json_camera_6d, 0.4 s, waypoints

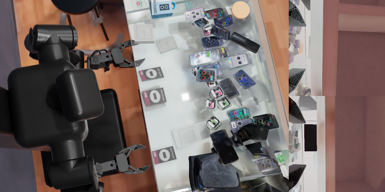R 19 287 1710, 93 -19 30, -24 -96 16, 83. L -9 -226 1804, 93 -27 26, -32 -94 16, 86. Camera 1768, 0 -17 -99
{"right": {"position": [0.019, 0.287, 1.710], "rotation": [-0.260, 0.222, 0.940, -0.242, -0.957, 0.159], "gripper": 0.083}, "left": {"position": [-0.009, -0.226, 1.804], "rotation": [-0.201, 0.232, 0.952, -0.315, -0.935, 0.161], "gripper": 0.086}}

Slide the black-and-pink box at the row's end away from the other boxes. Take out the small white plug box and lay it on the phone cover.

{"right": {"position": [0.018, 0.302, 1.711], "rotation": [-0.266, 0.229, 0.937, -0.252, -0.954, 0.162], "gripper": 0.084}, "left": {"position": [0.048, -0.243, 1.811], "rotation": [-0.194, 0.230, 0.954, -0.315, -0.935, 0.161], "gripper": 0.085}}
